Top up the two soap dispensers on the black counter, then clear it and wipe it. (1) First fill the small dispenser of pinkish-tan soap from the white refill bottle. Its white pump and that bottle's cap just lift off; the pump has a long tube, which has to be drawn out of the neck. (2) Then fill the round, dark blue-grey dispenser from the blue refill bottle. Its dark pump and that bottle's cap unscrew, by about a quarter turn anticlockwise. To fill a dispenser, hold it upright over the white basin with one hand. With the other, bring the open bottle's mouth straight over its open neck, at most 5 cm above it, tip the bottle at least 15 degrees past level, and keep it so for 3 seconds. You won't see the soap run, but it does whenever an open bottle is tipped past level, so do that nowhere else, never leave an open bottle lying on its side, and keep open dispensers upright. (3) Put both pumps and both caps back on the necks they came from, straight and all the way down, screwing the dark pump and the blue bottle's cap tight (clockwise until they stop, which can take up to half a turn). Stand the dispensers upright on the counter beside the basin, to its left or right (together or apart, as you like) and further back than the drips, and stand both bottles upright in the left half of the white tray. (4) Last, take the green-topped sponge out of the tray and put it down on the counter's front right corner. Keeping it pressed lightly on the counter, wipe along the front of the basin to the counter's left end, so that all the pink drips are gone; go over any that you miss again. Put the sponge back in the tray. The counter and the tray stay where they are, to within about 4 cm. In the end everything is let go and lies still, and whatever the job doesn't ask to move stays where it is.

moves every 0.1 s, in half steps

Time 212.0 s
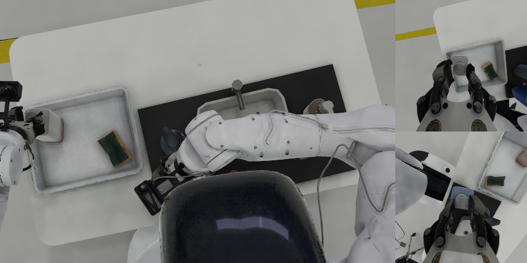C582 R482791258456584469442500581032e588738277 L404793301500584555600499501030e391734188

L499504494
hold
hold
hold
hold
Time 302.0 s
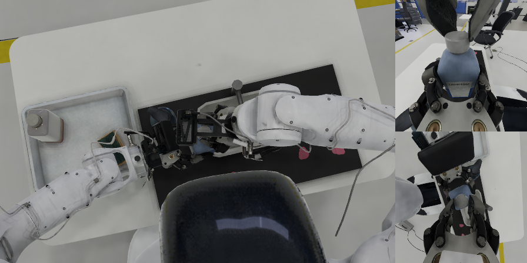C582 R504771286446584503506500600032e615721272 L509788287593509537537499407072e399740220

R498498498500526500490 L498496500500472498490
R498498498500526500490 L500496498500474498490
R500500498500526500490 L498498498498474500490
R500500500500524500490 L498498498498474500490
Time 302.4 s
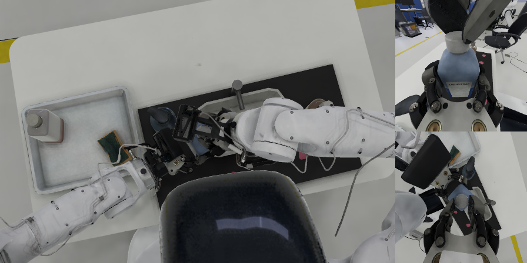C582 R505771287448584513525501597032e615722272 L509787287583509554555499416072e398742215

R498500498500524500490 L498498498500474500490
R500502500500526500490 L498500500500474498490
R500502498500526500490 L500500498500474498490
R502502498500526500490 L500500498500472500490
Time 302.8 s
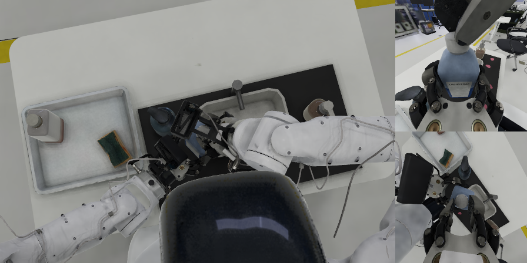C582 R504771287450584522542501591032e614723272 L508787288573508568568499427072e400745211

R500502500500520500490 L500500498500478500490
R500502500500516500490 L500500498500484500490
R500500502500508500490 L502498500500492500490
L504498498
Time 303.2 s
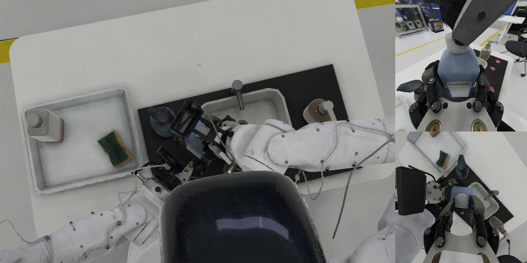C582 R505771286454584527551501586031e612724273 L508788288564509576577499436072e402748209

hold
L502496500
L502496500
L502496500
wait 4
R498500500502500500524
R498500500500500500524
R500500500500500500520
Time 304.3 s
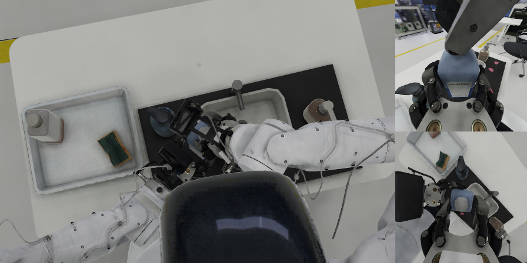C582 R504771287453584528552501586051e612724273 L510786287565508576576499435072e402748209

R502500498500500500505 L492510503
L492510503
L494508501
L496506502
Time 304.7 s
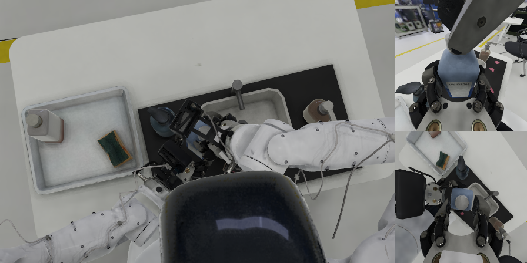C582 R505771287453584528552501586054e612724273 L509787288564508576577499436072e402748209

R511478493 L496504500
R521458488
R521452490 L471504489500494500490
R519458492 L446508476500488500490
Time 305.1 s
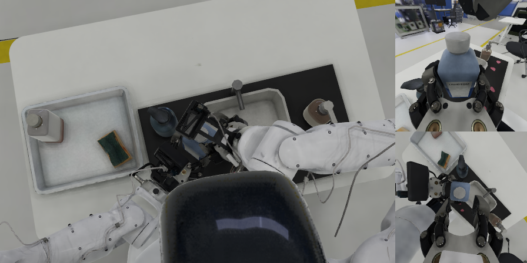C582 R508764284453584527551501586054e614721273 L505788286562508578579499438072e401747207

R513468493 L446510476500488500490
R490498499 L448508476500488500490
R470526501500504500500 L440506476500486498490
R460542498 L431510471498484500490
